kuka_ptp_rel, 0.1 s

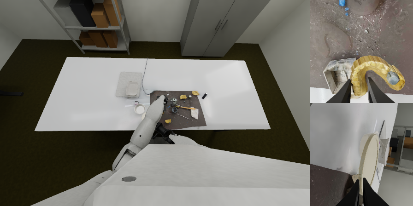R joints 6 -32 62 96 74 -13 -2, 291 79 70, 61 68 -42, 28 31 91, 5. L joints -2 2 -27 -91 -87 38 86, 410 14 73, 1 -1 -100, -98 -20 -1, 21. Torso joints -105. Base. Head 0 69. Camera 159 62 893, 35 0 -94, 2 -100 0

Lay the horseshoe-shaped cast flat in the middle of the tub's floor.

R: GRIP(0.0)
L: PTP_REL {A1 -0.12, A2 0.25, A3 0.82, A4 -0.19, A5 0.00, A6 -1.79, A7 0.50}
L: GRIP(11.2)
SET_base({forward 0.2, left 0.3, turn_left -0.02})
